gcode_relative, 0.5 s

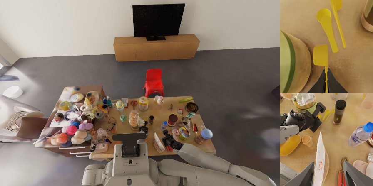R 299 -273 304, 63 33 -71, 46 -89 0, 45. L 513 -91 30, 64 3 -77, -25 -94 -24, 3. Camera -50 -58 1395, 64 -1 -77, -3 -100 -2

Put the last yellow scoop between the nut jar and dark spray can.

T1 G91 G1 X0.0 Y0.0 Z0.0 A0.0 B0.0 C0.0 S45.9
T2 G91 G1 X0.2 Y-0.2 Z0.3 A0.0 B0.0 C0.0 S0.0
